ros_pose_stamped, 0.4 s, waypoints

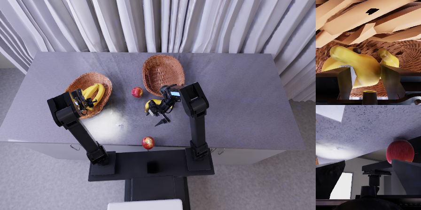R 221 -14 86, -41 67 -62, -83 -56 -4, 83. L 379 420 44, 57 15 -81, -27 96 -1, 39. Camera -199 -49 1052, 47 0 -88, -5 -100 -2
right_pose: {position: {x: 0.2210, y: -0.0136, z: 0.0863}, orientation: {x: -0.799, y: 0.416, z: 0.374, w: 0.223}}
right_gripper: {position: 0.0833}
left_pose: {position: {x: 0.3788, y: 0.4201, z: 0.0443}, orientation: {x: -0.129, y: 0.942, z: 0.035, w: 0.309}}
left_gripper: {position: 0.0391}

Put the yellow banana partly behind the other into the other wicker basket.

right_pose: {position: {x: 0.2166, y: -0.0138, z: 0.0879}, orientation: {x: -0.796, y: 0.420, z: 0.376, w: 0.222}}
left_pose: {position: {x: 0.3770, y: 0.4212, z: 0.0406}, orientation: {x: -0.125, y: 0.943, z: 0.041, w: 0.306}}
left_gripper: {position: 0.0000}
